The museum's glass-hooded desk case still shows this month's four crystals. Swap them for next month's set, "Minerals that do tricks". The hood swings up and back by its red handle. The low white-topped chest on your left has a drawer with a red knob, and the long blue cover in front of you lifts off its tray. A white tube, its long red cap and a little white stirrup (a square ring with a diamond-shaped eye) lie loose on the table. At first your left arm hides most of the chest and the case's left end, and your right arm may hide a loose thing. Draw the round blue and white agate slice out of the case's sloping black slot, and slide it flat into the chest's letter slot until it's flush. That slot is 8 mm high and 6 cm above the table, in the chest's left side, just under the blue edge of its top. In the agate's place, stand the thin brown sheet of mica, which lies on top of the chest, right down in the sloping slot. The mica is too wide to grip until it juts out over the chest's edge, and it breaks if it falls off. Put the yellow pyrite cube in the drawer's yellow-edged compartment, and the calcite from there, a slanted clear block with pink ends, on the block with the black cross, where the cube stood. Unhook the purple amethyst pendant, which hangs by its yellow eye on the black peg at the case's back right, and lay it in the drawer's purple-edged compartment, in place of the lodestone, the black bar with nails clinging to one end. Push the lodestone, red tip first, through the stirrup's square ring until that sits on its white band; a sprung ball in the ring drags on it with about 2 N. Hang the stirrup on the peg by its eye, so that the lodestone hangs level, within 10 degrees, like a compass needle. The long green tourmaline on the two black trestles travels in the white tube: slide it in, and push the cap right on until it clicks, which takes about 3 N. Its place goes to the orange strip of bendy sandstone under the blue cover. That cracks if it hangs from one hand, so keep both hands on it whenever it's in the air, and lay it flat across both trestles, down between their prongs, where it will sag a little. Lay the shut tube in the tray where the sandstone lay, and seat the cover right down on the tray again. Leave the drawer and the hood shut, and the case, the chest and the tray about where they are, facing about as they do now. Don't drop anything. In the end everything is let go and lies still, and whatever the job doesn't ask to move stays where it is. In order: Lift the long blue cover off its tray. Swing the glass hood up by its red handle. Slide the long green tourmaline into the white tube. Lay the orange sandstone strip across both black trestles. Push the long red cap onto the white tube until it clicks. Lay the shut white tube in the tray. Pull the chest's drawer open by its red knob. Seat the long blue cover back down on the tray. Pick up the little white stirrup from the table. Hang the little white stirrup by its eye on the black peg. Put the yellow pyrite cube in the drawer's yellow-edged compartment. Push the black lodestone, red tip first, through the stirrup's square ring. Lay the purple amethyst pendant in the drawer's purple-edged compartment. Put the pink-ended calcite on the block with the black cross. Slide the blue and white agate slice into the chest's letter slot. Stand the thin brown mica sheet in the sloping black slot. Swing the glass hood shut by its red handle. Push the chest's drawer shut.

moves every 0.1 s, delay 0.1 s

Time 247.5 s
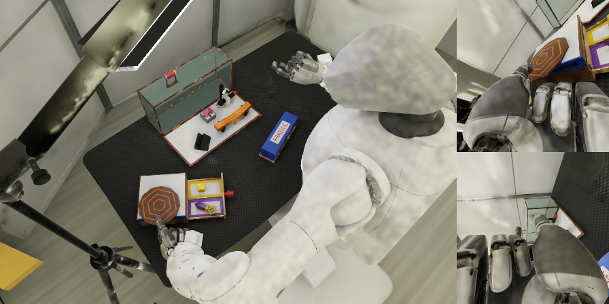C559 R545702468430510571560563550034e664715409 L445741334466500594500600500035e503648268

L501500502500501500466
hold
hold
hold
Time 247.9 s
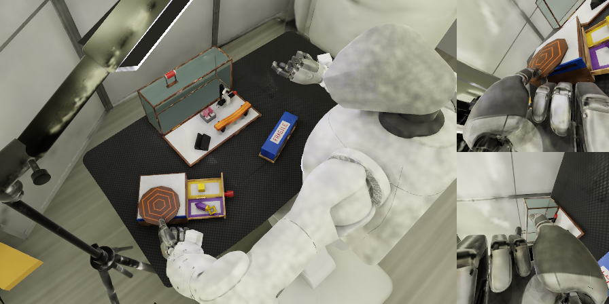C559 R545702468430510571560563550034e664715409 L445741334467500594500600500003e504647267

hold
L500490499
L500479499
L499460499
L499447499
L498467498
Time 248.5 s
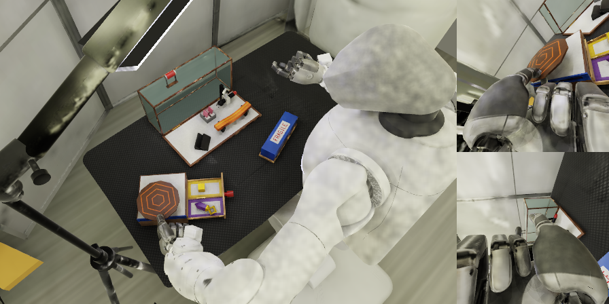C559 R545702468430510571560563550034e664715409 L446726335467500595501600500003e509642263

L498491498
hold
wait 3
L500500505501502501500e498503501
L500502519502508503500e491511506
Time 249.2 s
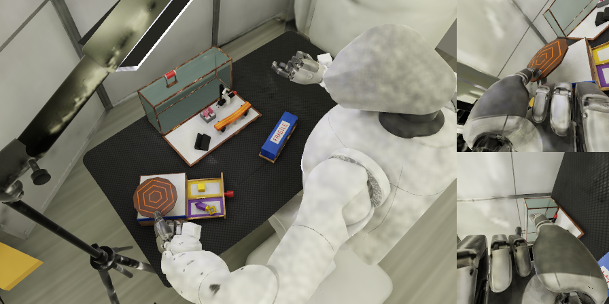C559 R545702468430510571560563550034e664715409 L445724334468500595500600500003e511640261

L502505538504516505500e482520513
L505505554504524508500e475526522
L509503566503530511500e470526531
L513501570501534513500e469522540
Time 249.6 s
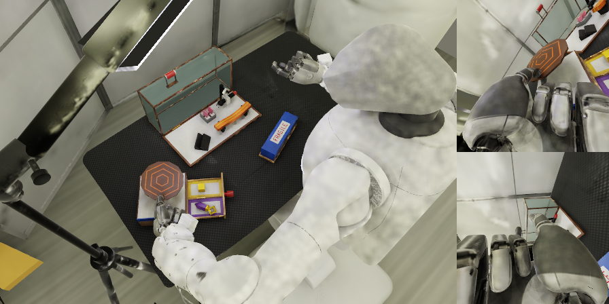C559 R545702468430510571560563550034e664715409 L447725352496494600490599506003e504647268

L516500568498536514500e470516546
L513493563496536516500e472506551
L509488554494533517500e477498549
L506489540493528516500e484493543
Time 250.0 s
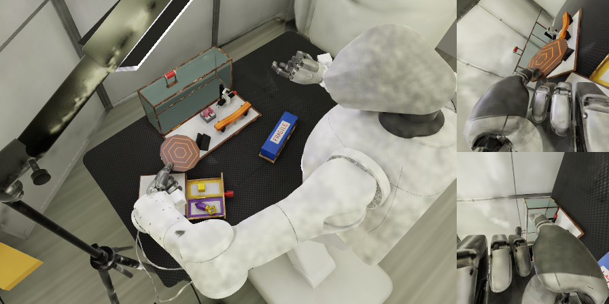C559 R545702468430510571560563550034e664715409 L453725378548504588473596511003e492653286

L502490528493521513500e489492534
L500493516495512508500e495494520
L500497506499504503500e498497507
hold
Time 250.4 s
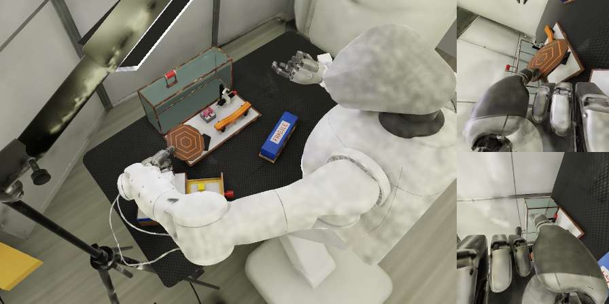C559 R545702468430510571560563550034e664715409 L454722388567520572461591512003e488651299

hold
hold
hold
L499503505498502502500e499500507
L497511518494506508500e496500524
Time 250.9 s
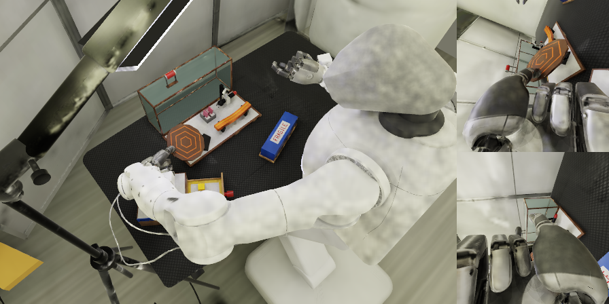C559 R545702468430510571560563550034e664715409 L454722389567521571460591512003e487651301

L497518534490510514500e494500544
L496518546489513518500e497499556
L497514549490514520500e502500559
L500508545492513518500e505499550
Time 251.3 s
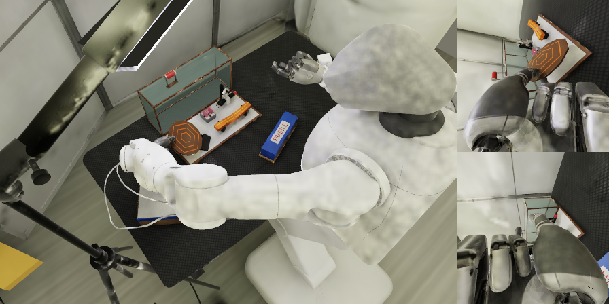C559 R545702468430510571560563550034e664715409 L451729403570545556442581507003e486651318

L501502530495508511500e505500532
L501501512498503504500e502500512
hold
hold
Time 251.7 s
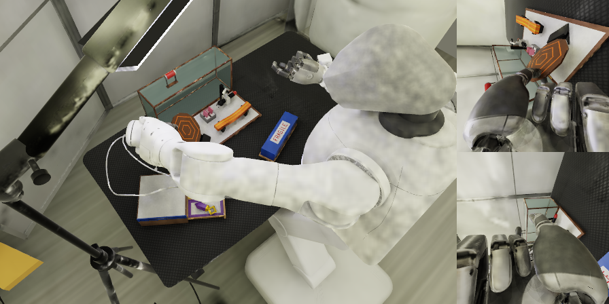C559 R545702468430510571560563550034e664715409 L451730413567558546432573508003e487651330

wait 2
L500502499
L501503499
L501503500
L500504500500499500500
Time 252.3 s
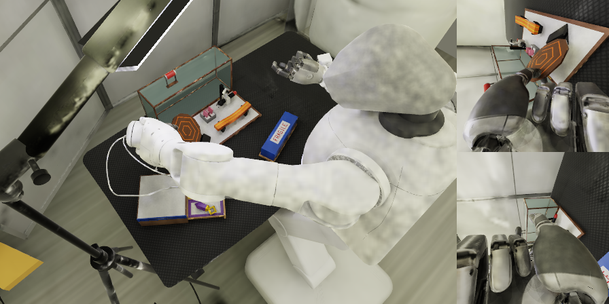C559 R545702468430510571560563550034e664715409 L451731413568558546432573508003e487651330

L500504500
L500503500499499499500
L500503501
L501504500
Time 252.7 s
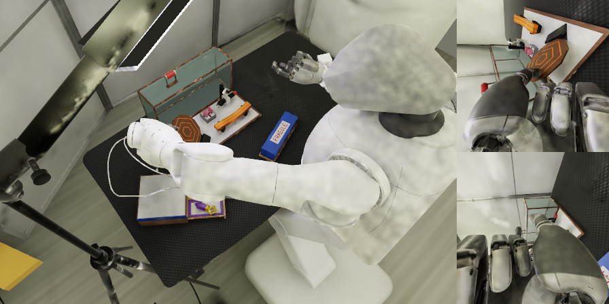C559 R545702468430510571560563550034e664715409 L451733413567558546432573506003e487652331

L501504500500499500500
L500502500
L500502500
L501502500
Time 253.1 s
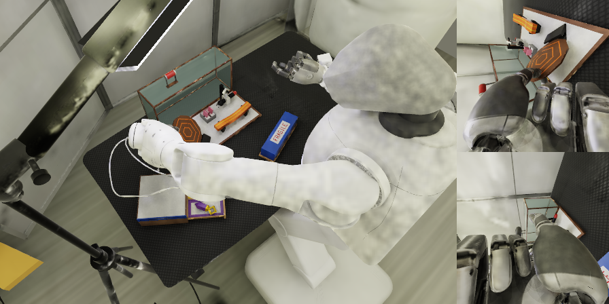C559 R545702468430510571560563550034e664715409 L452734413567558546432573506003e487652331

L502502500
L502502499
L502503499
L502503499
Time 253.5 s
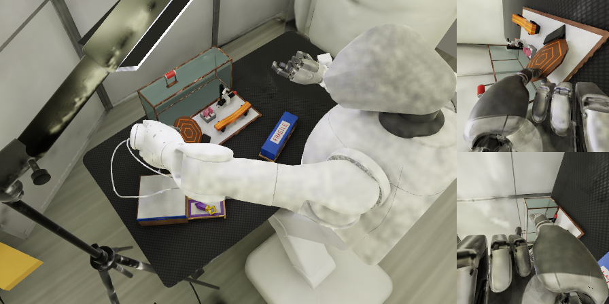C559 R545702468430510571560563550034e664715409 L453735413567558547432573506003e487652331

L502502499
L502502499
L502503500
L502503500
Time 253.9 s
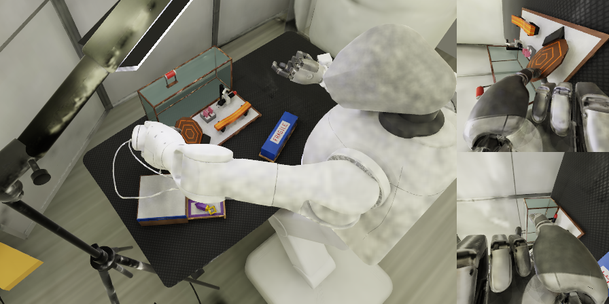C559 R545702468430510571560563550034e664715409 L454736413567558547432573506003e487652330

L503503499
L502503499
L501502499
L502502499
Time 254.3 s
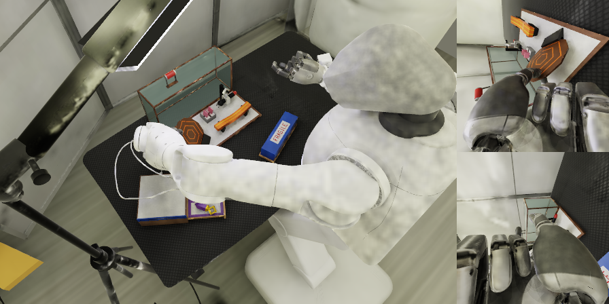C559 R545702468430510571560563550034e664715409 L455737413567558547432573506003e487652330

L502503499
L500500500
hold
hold
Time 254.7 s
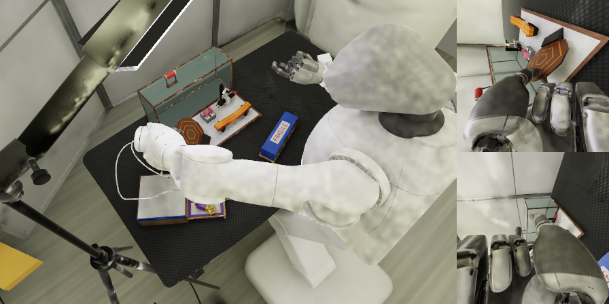C559 R545702468430510571560563550034e664715409 L455737413567558547432573506003e487652330

hold
L500501500500500500530
L500501500500500500530
L500500500500500500517
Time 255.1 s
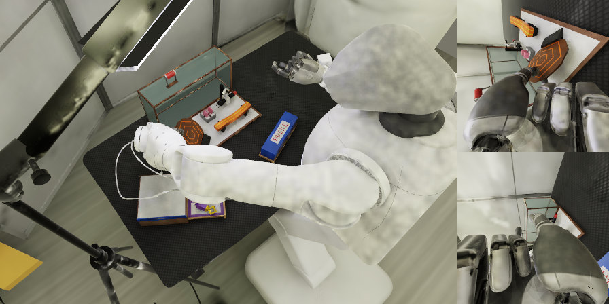C559 R545702468430510571560563550034e664715409 L455737413567558547432573506019e487653330

hold
hold
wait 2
L492494495
L485487490
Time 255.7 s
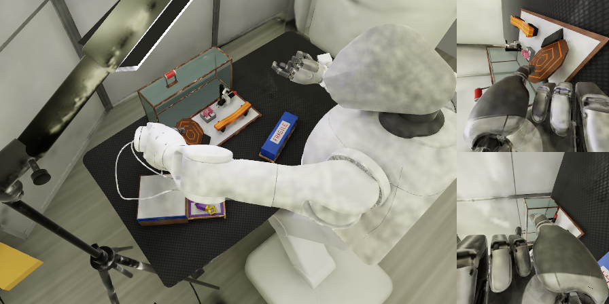C559 R545702468430510571560563550034e664715409 L454737413567558547432573506028e487652329

L491476488
L500467488
L508465484
L515468479
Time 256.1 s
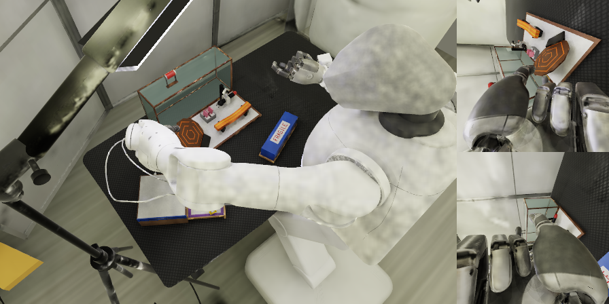C559 R545702468430510571560563550034e664715409 L454724406567558546433574506028e487645319

L517468476
L518468475
L517467476
L518467476
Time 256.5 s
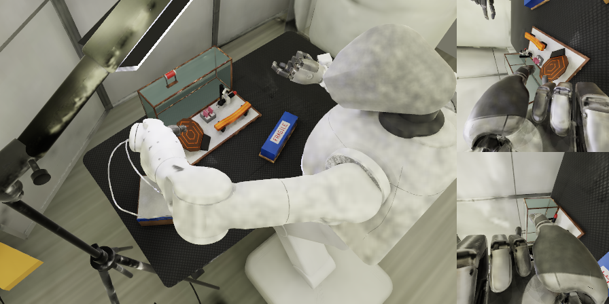C559 R545702468430510571560563550034e664715409 L461713397567558546433574506028e488638304

L510481486
L501495496e502494496
Le501493502
hold
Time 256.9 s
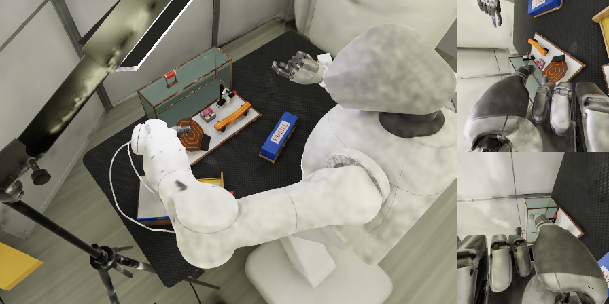C559 R545702468430510571560563550034e664715409 L465706392567558547432573506028e490636295

hold
L499500502501500501500e500500500
L497499504501501503500e499500502
L494497508501504506500e498500506
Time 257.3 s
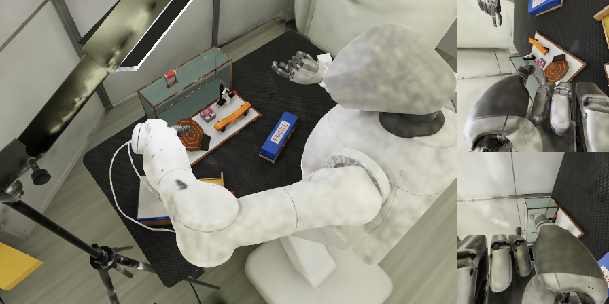C559 R545702468430510571560563550034e664715409 L464706393566559547431572507028e490635296

L491495512501506510500e498500509
L490493516502507512500e497500511
L489491521503508514500e497501513
L489490524503509516500e496502515
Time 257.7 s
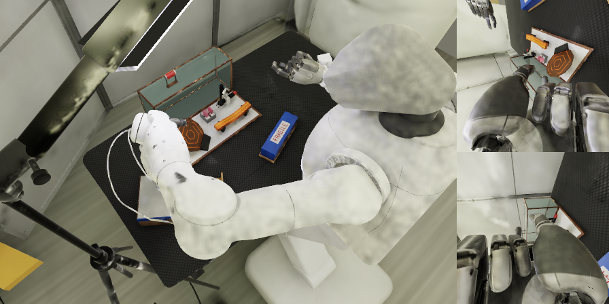C559 R545702468430510571560563550034e664715409 L460703399560567543422560515028e489636299

L489488528503511517500e496503517
L490487531504512518500e496505519
L492486534505512518500e496507520
L493486535505512518500e497509521
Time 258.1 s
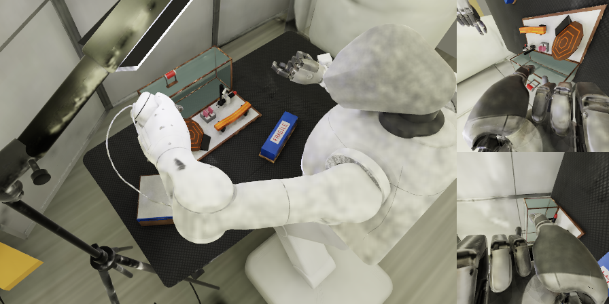C559 R545702468430510571560563550034e664715409 L455698411547580538412536532028e487638307

L495486536505513519500e497510522
L497486536505513518500e498512522
L499487536506512517500e498514522
L500490534505511516500e499515522
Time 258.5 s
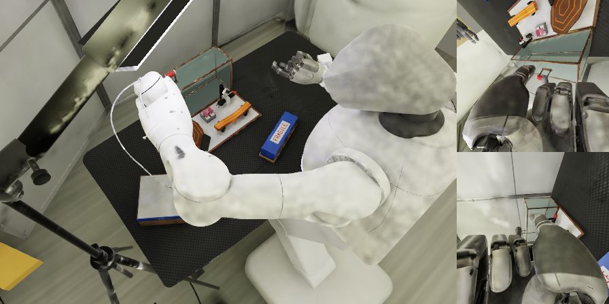C559 R545702468430510571560563550034e664715409 L452692427530588538414508550028e486643316

L500492531505511515500e500517522
L500495528504510513500e501518520
L499499525503508512500e502519519
L499502522503507511500e503520517
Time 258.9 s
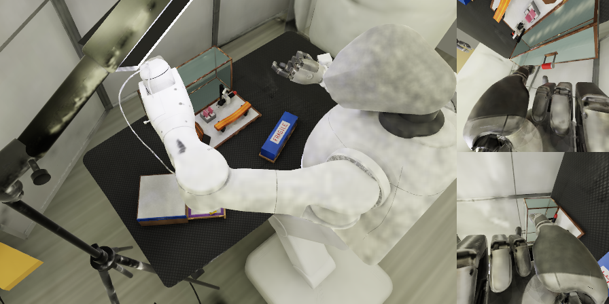C559 R545702468430510571560563550034e664715409 L450688439516590541423485562028e486650324

L499504518503506510500e504519515
L498507514502505508500e504518513
L497509511501504507500e505517513
L497511509500503506500e505516511
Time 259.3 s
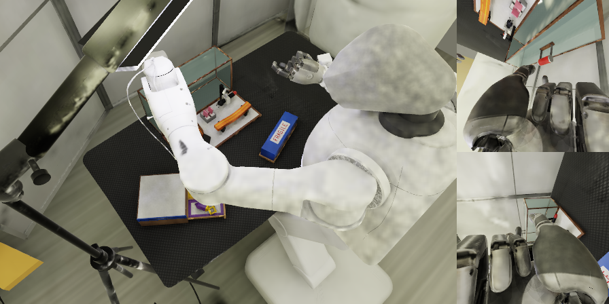C559 R545702468430510571560563550034e664715409 L448690446506590543431472567028e488658330

L498512506499503505500e505515510
L499511504499502504500e504513507
L499510503e504509506
L499508502500501501500e503506505
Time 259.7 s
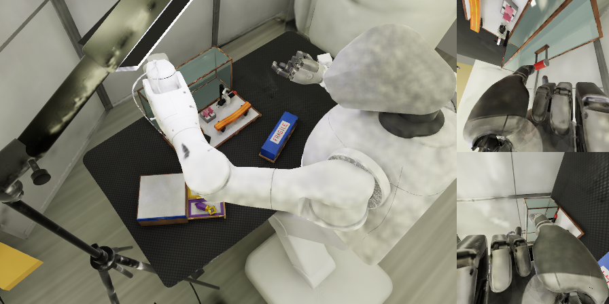C559 R545702468430510571560563550034e664715409 L446695448501590543435468569028e490664334

L500505502e502504503
L501502502e501501502
L502500501
L502499501
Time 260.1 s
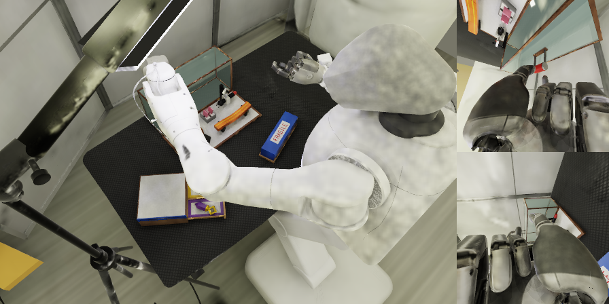C559 R545702468430510571560563550034e664715409 L446697448500590543435468569028e490666335

hold
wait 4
L500505503
L500511505
L500513506
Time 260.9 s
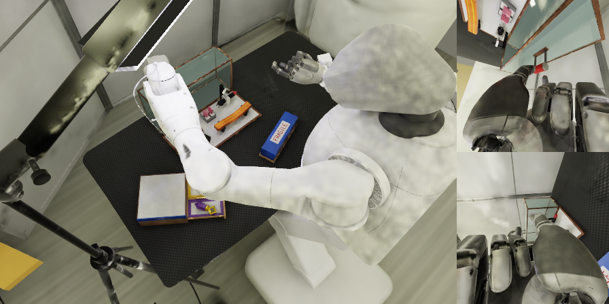C559 R545702468430510571560563550034e664715409 L446699449500590543435468569028e491666336

L500513506
L501510505
L500510505
L500512506
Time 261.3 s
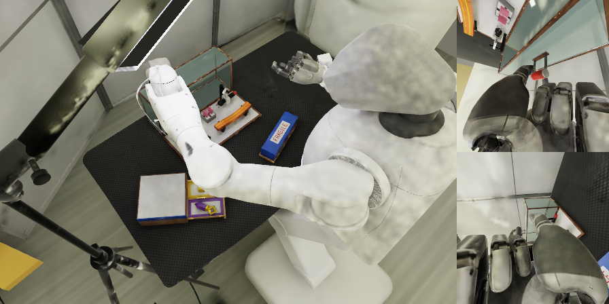C559 R545702468430510571560563550034e664715409 L446703452500590543435468569028e492668339

L501511505
L503507498
L506504491
L505503487499500501500
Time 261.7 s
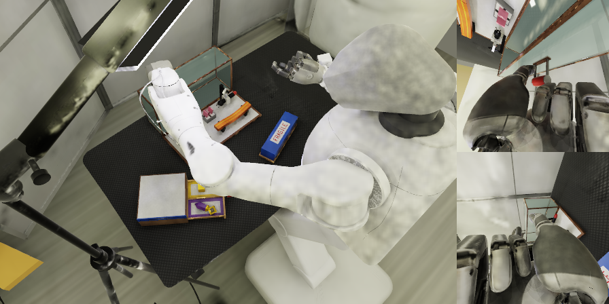C559 R545702468430510571560563550034e664715409 L448706452500590543436467570028e493669339

L505503487
L505503486
L505503486
L503502490
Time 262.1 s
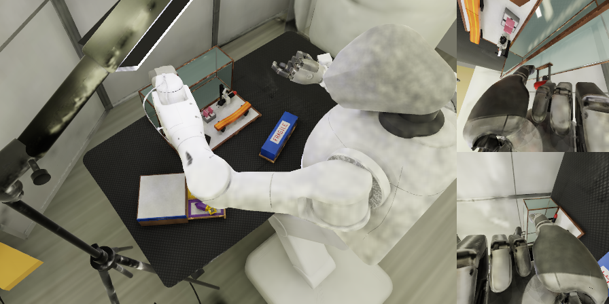C559 R545702468430510571560563550034e664715409 L451708447500591542436467570028e491671331

L505501490500499501500
L507501488
L507501488499500501500
L508501488
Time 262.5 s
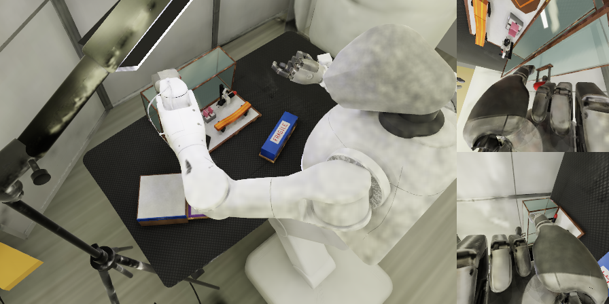C559 R545702468430510571560563550034e664715409 L454707443499590543437466570028e490672325

L508502487
L507502488500500501500
L507501488
L504501492
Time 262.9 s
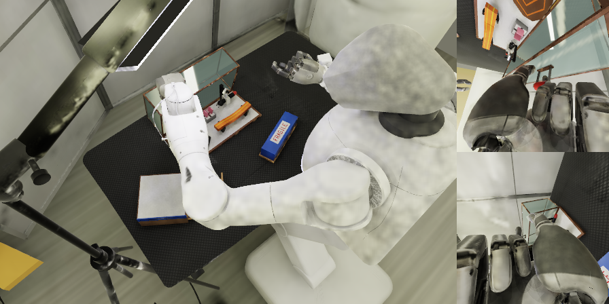C559 R545702468430510571560563550034e664715409 L458707438498590543437465570028e489672319

L504502492499499501500
L507503490
L508504489
L508504488500500501500
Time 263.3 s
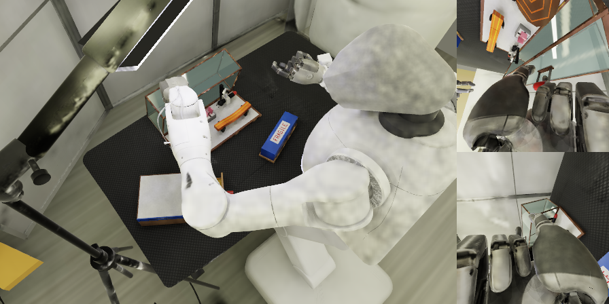C559 R545702468430510571560563550034e664715409 L460708435496591542437465569028e489672315

L509504488
L508504488499500501500
L508504488
L505503493
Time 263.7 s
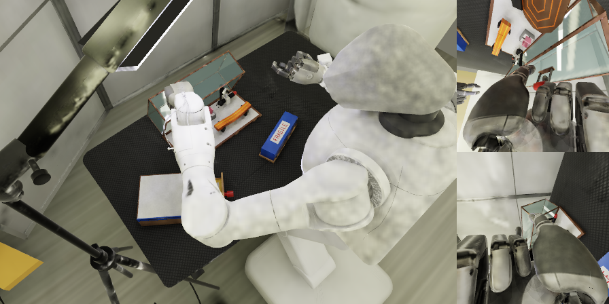C559 R545702468430510571560563550034e664715409 L464709430495591542438464570028e489672309

L505503493500500501500
L507505490
L508506489
L508506490499500501500
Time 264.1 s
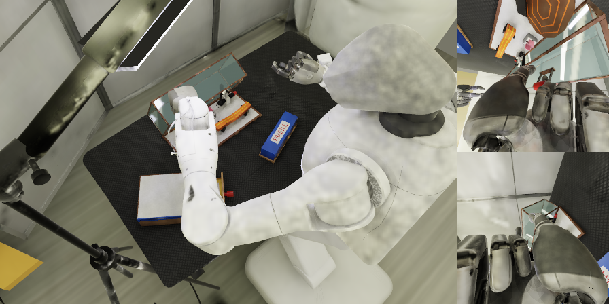C559 R545702468430510571560563550034e664715409 L467710427494590542438463570028e490671305

L508506489
L508506489500500501500
L508506489
L505504493
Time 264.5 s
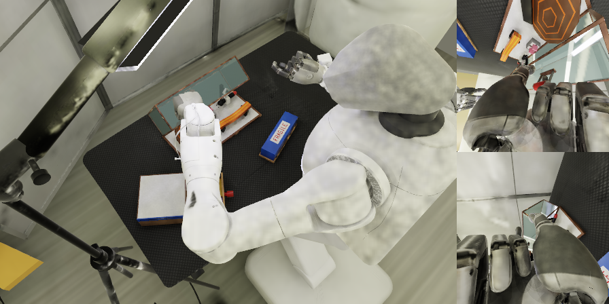C559 R545702468430510571560563550034e664715409 L471713422493590542439463570028e490671300

L504504494499500501500
L506506492
L507508490500500502500
L507508490
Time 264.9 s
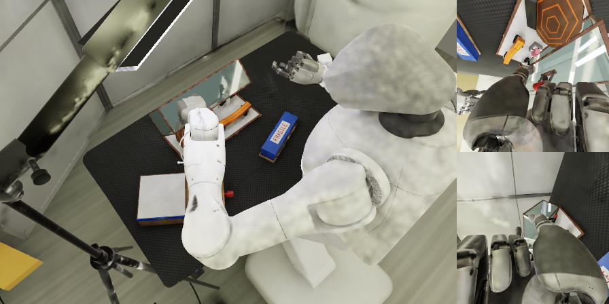C559 R545702468430510571560563550034e664715409 L474715419491590542440462570028e491670297

L507508490
L507508490
L507508490500499501500
L504505494
